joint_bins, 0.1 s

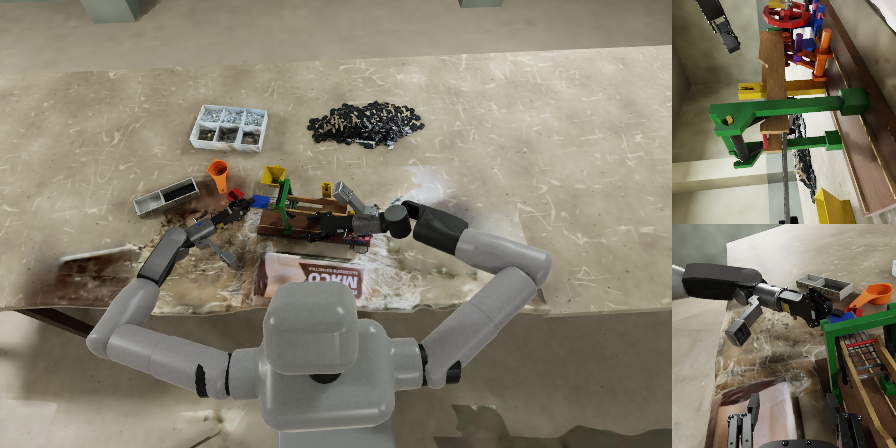R joints 107 53 -118 -110 100 6 24, 404 39 171, 15 93 -34, 94 -25 -25, 63. L joints -61 66 83 -77 31 -40 29, 535 220 111, 57 -82 -5, 1 6 -100, 2. Camera -122 -22 1145, 48 -1 -88, -5 -100 -1

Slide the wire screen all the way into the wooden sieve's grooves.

128 128 128 128 128 128 128 230 128 128 128 126 128 130 127 0
